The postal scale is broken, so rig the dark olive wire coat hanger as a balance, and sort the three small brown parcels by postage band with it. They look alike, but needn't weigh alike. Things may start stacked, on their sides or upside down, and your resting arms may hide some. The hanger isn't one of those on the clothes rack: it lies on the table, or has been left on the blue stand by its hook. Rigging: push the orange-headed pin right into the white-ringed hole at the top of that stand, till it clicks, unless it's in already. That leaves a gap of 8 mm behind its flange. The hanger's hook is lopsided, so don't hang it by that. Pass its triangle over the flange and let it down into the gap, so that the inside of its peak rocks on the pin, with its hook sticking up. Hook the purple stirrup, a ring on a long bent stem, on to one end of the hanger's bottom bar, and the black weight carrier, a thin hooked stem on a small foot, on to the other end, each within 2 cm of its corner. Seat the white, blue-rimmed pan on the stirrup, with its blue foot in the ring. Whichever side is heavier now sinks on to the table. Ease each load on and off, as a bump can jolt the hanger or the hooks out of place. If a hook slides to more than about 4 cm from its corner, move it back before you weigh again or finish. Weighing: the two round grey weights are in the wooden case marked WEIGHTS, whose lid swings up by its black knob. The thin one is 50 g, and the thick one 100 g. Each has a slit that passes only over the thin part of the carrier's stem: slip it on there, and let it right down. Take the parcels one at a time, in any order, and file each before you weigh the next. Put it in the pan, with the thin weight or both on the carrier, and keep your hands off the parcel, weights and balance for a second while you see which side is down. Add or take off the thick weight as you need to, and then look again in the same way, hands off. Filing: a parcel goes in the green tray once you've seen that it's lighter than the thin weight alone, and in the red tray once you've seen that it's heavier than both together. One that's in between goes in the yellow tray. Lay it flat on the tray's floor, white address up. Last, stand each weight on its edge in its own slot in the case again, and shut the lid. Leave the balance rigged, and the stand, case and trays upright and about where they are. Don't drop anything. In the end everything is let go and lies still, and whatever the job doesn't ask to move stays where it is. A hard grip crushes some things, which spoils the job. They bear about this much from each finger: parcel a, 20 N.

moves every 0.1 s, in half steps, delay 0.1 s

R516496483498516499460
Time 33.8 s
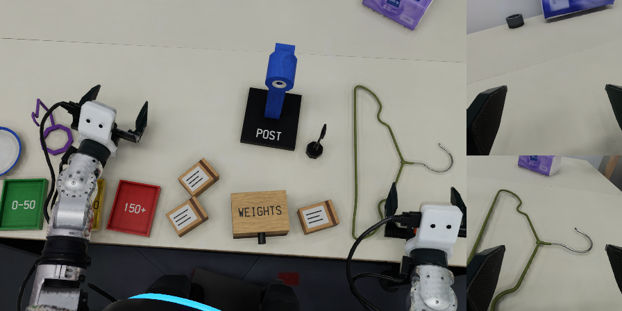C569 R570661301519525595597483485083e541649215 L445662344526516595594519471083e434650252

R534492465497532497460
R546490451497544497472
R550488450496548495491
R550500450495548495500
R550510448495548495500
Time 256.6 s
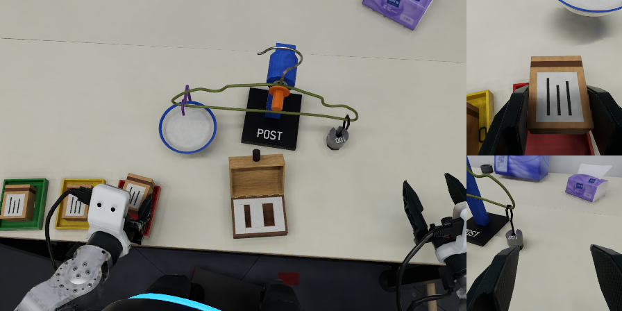C569 R564645299483521596598499518059e569606220 L454667300521553582597502474042e418637226

L490510486500490500500
L489510484500490500500
L490510486500490500500
L495506489500494500500
L498504492
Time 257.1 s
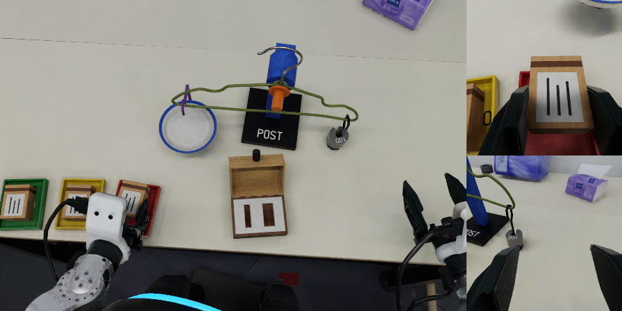C569 R564645299483521596598499518059e569606220 L452668298515553584598502481042e418636223

L498504494
L498504494
L500504494
L500502494
L501502496
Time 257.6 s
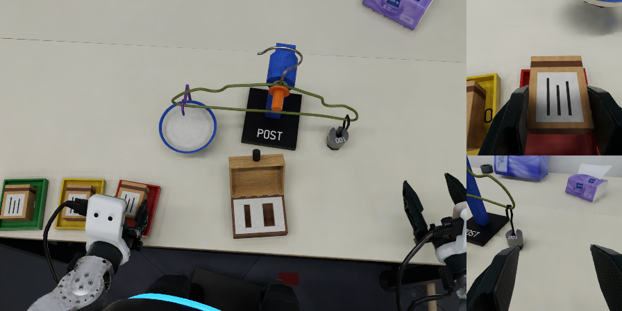C569 R564645299483521596598499518059e569606220 L452668298515552584598502482042e419635223

hold
hold
hold
hold
L499508498502498499500
L498514499
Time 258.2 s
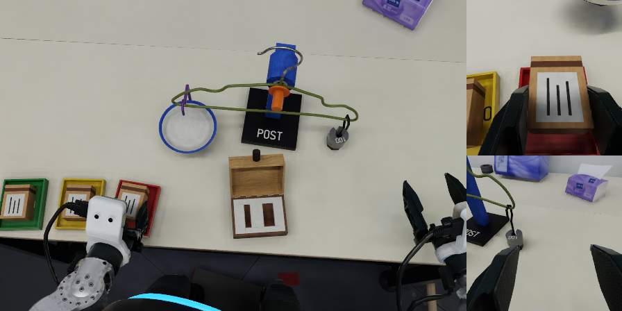C569 R564645299483521596598499518059e569606220 L452668297515552584598502482042e419635222

L498518499504498499500
L498516499
L499512498504498501500
L500512500
L500514500
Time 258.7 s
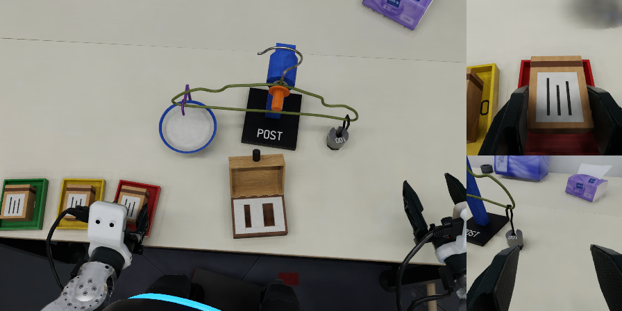C569 R564645299483521596598499518059e569606220 L452672297513550585599502484042e420636220

L500510500
L500504500
L502500501499502498514
L501500502499500498511
L499504498498500501507
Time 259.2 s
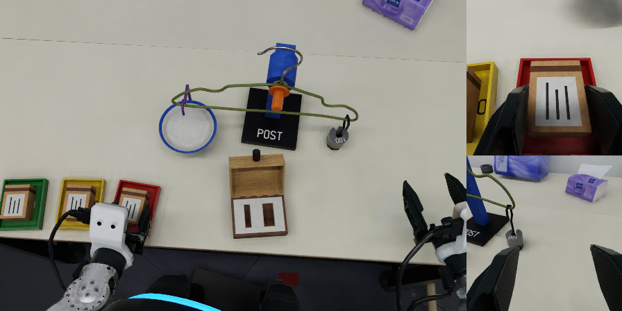C569 R564645299483521596598499518059e569606220 L452672297513549586599502484049e421636220

L499506496
L501506496
L501506496
L501504498
hold
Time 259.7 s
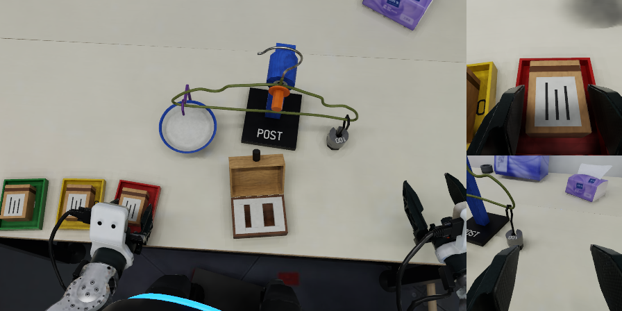C569 R564645299483521596598499518059e569607220 L452673297513549586599502484053e421636220

hold
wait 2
R484520515502500501500 L497486488
R465538529 L495472476
R459544532504498501500 L497464476
R461546532 L498458478
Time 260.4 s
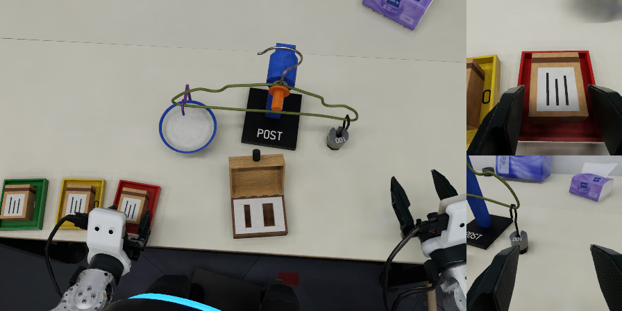C569 R560649302482519597598502518059e569612222 L451671294513551585599502484053e420633218

R460550534505498496500 L497458474
R461546532 L497460474
R461546532505498496500 L499456473
R462542534506498498500 L498456471e484444482
R460542534506498498500 L496456472e484440486
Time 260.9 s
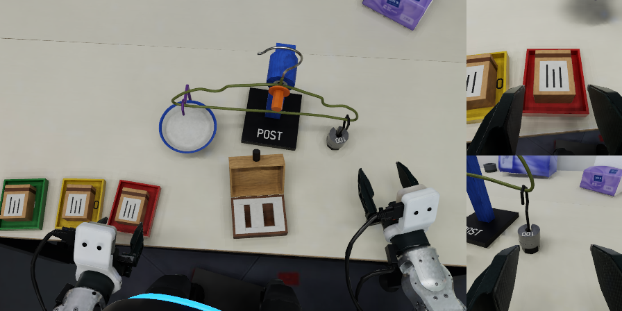C569 R553658308482516597598501518059e566623228 L450665288513552585599501484053e419626213

R479524521 L502468485506502498500
R482518516 L503480497
R480516516504498499500 L503490503
R474518520 L502494499
R480514516 L502494499
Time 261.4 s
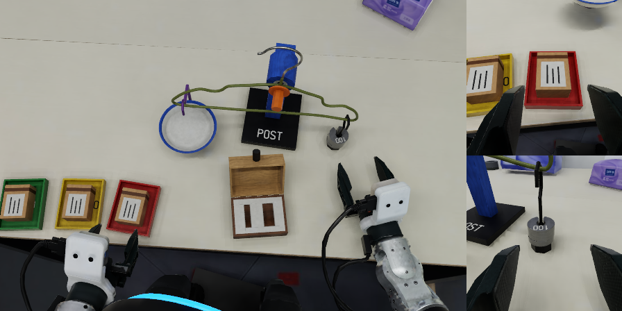C569 R547665313482514597598501518059e561631233 L450660284513550585599501484053e417619211

R483510513 L502496499e485492515
R482508511504498499500 Le484492517
R482508511
R482506511 L498504499
R482506511
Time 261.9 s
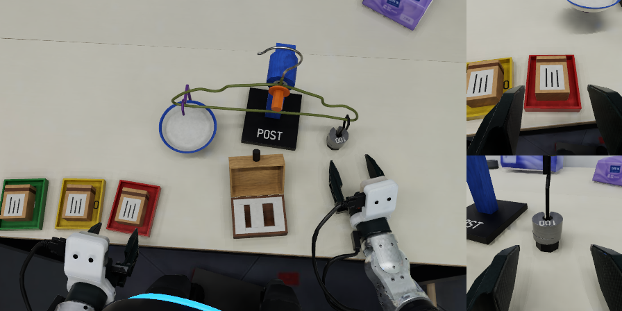C569 R544669315483513598598501518059e558635236 L450659284513549586599502484053e415618213

R486504508
R487500506
R491496505 Le491496511
R489494505 Le491496511
R489496505
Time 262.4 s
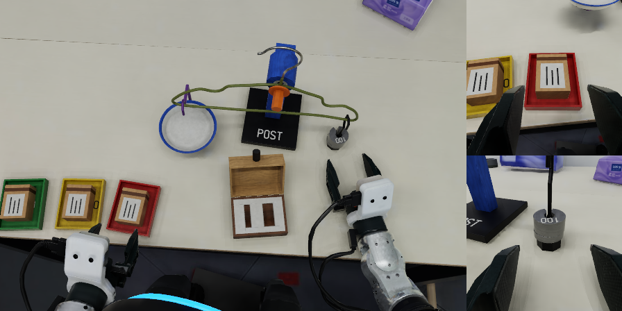C569 R543670316483513598599500517059e557636237 L450660284513550586599502483053e414617213

R488496503
R492498502
R494498502
R496498501
hold
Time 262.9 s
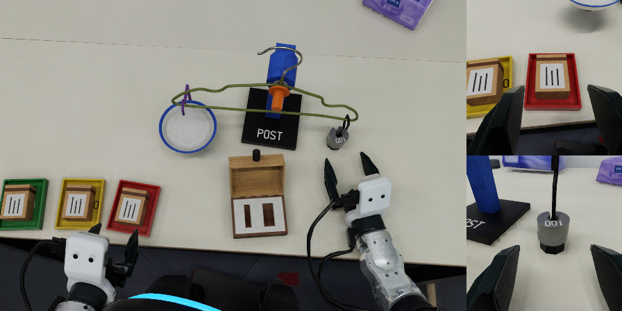C569 R542670317482512598598500518059e556636237 L450660284513550586599502484053e414617214

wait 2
R496498516502500501500
R496498530
R500498535
R508500529
R509504523
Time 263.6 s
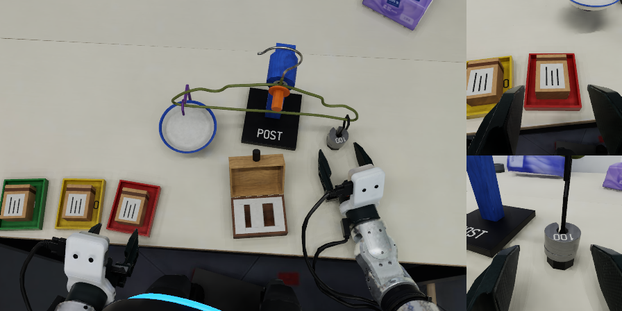C569 R540669321480510597598500521059e554638241 L450660284513550586599502484053e413617214

R508504521
R507504519
R507502519
R505502517
R507502517
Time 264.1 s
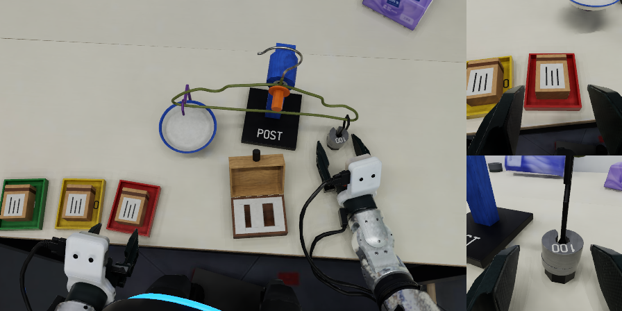C569 R539669325480510597598500520059e551638244 L450660284513550586599502484053e413617214

R507502510
R510502505
R509500504501502502493
R507500504501502502493
R507498502501504502486
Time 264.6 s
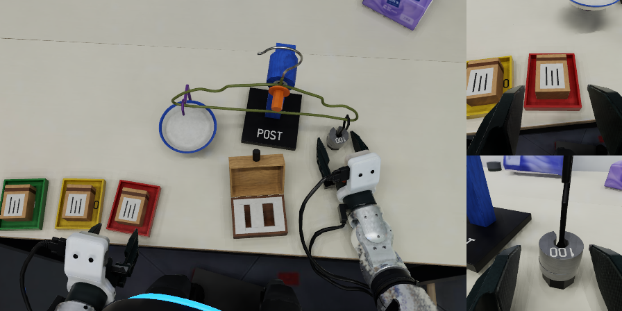C569 R539670327480511597598500520055e550639245 L450660284513550586599502484053e413617214

R507496502501504502486
R502496501501502502486
R501500502500500500486
R500500500500500500486
R500500500500500500486
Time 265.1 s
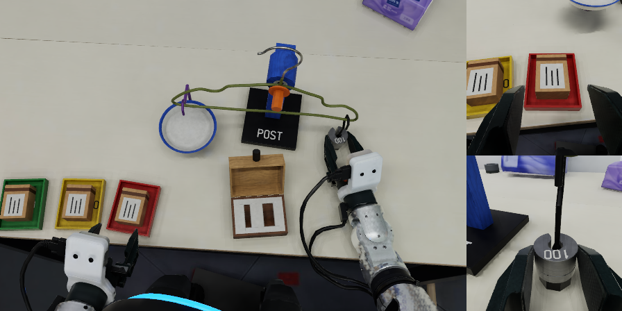C569 R540670327481510598598500519034e550639245 L450660284513550586599502484053e413617214

R500500500500500500493
R500500500500500500493
R500500500500500500493
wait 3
R500488500
R500478500
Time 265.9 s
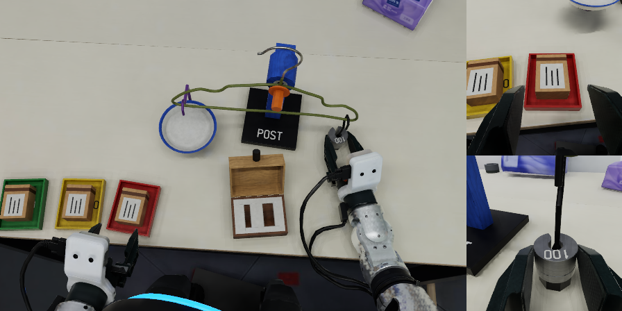C569 R540670327481510598598500519034e550639246 L450660284513550586599502484053e413617214

R498466501
R494462502
R495472489
R496486478
R499494473
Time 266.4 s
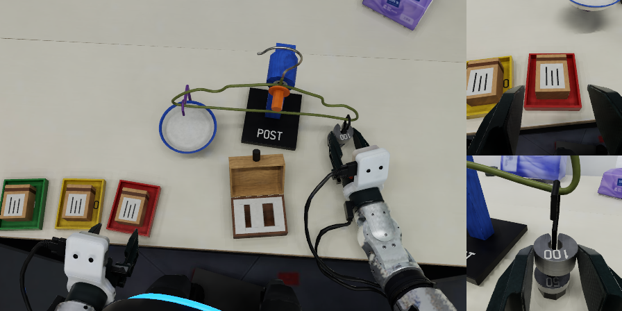C569 R541664326482511598598500518034e555635243 L450660284513550586599502484053e413617214

R497496482
R498492486
R498494486
R501496481
R501496481
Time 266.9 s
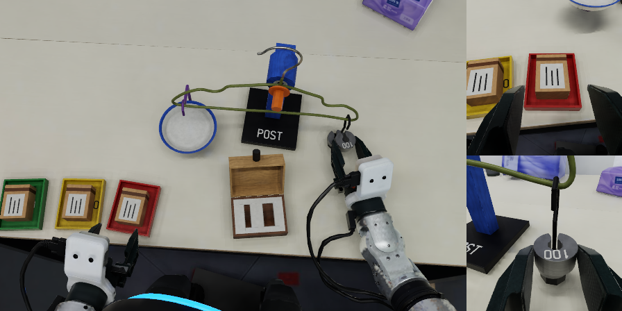C569 R542664322482511598598501518034e557634240 L450660284513550586599502484053e413617214

R501496481
R501494487
R498494492
R497496497
R499498496
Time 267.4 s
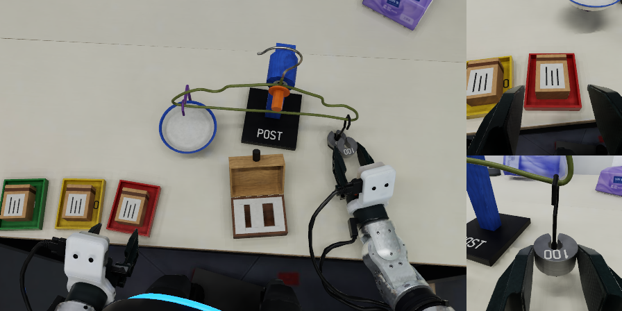C569 R542664320482511598598501518034e558633238 L450660284513550586599502484053e413617214

hold
hold
hold
hold
hold
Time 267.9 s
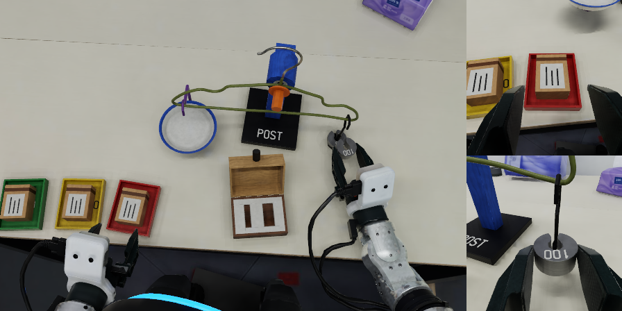C569 R542664319481511598598501519034e559632237 L450660284513550586599502484053e413617214

hold
R487466470493492491490
R474436439487482483490
R455416415479474479490
R433416413478470481490
R440438430480472483490
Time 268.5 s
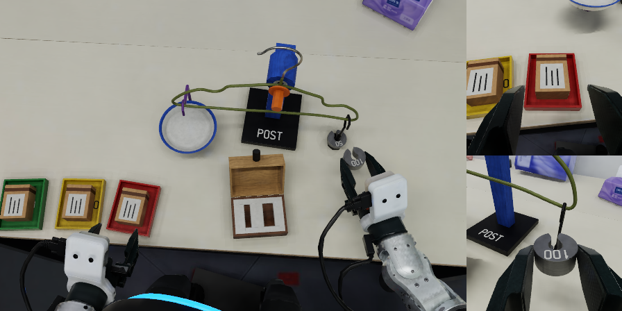C569 R542655311477518596596492525034e566621232 L450660284513550586599502484053e413617214

R449462446482476487490
R459478458482480488490
R469478459481482485490
R470488469480480483490
R472500475480478481490
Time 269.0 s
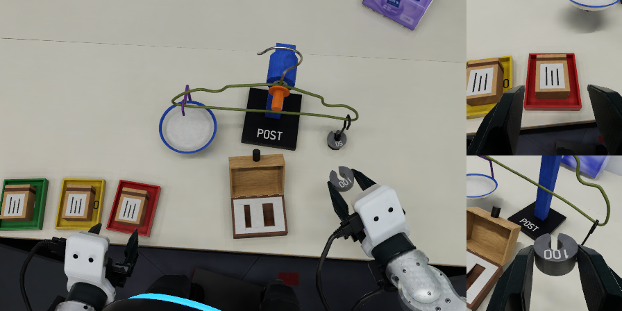C569 R532643298463535586587481545034e569603224 L450660284513550586599502484053e413617214

R474516482478476481490
R479520485479478479490
R480524489479478477490
R478528490476476476490
R479532491476476474490
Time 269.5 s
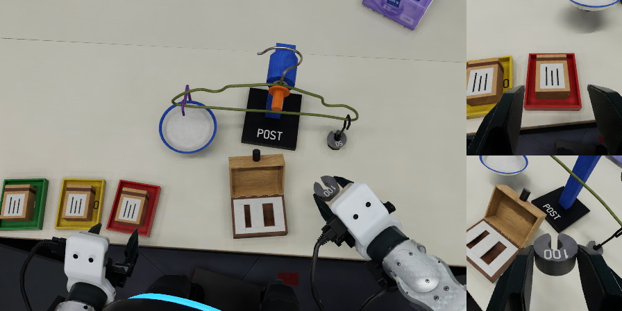C569 R526645295455552573574475563034e569599226 L450660284513550586599502484053e413617214

R479534493475474472490
R483536492475474472490
R486536496477474469490
R491536496476476467490
R489538497476476467490
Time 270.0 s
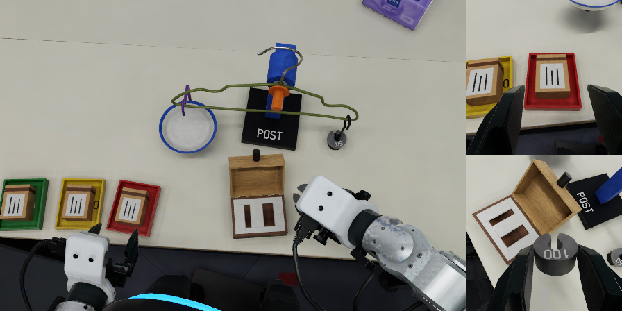C569 R520650293452571552552475582034e568601236 L450660284513550586599502484053e413617214

R491538496476478467490
R493538496477478469490
R493536498477478469490
R493534498479476469490
R491532498478476467490
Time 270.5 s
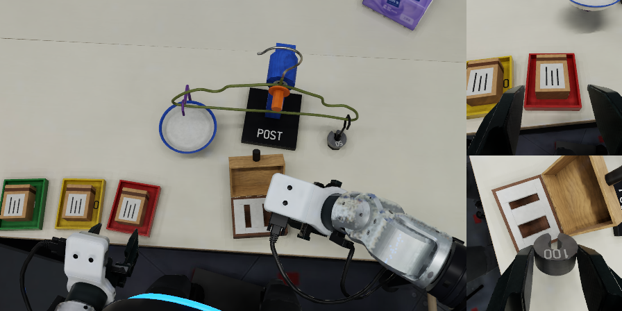C569 R515657291460587530528481594034e563603249 L450660284513550586599502484053e413617214

R492532500478476467490e457504560
R499522502485486477490e470506540
R502518506490490480490
R502514506490490480490
R495516505488486480490
